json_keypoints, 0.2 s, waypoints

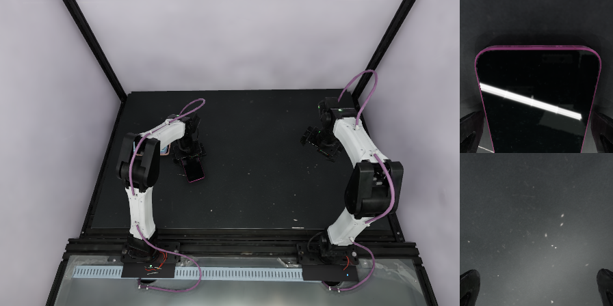R 346 -296 125, 16 1 -99, -57 -81 -10, 93. L 364 198 17, -3 1 -100, 35 -94 -2, 81. Camera -156 -1 940, 52 3 -86, 1 -100 -3
{"right": {"points": [326.5, -296.4, 243.2, 378.6, -249.7, 130.5, 313.7, -341.8, 119.2]}, "left": {"points": [367.3, 196.5, 136.9, 381.6, 150.8, 15.9, 346.3, 245.1, 18.0]}}

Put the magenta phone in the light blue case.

{"right": {"points": [326.1, -296.4, 243.3, 379.2, -249.4, 131.1, 313.7, -340.9, 118.9]}, "left": {"points": [366.2, 196.2, 140.4, 373.0, 174.4, 19.9, 355.1, 221.4, 20.9]}}
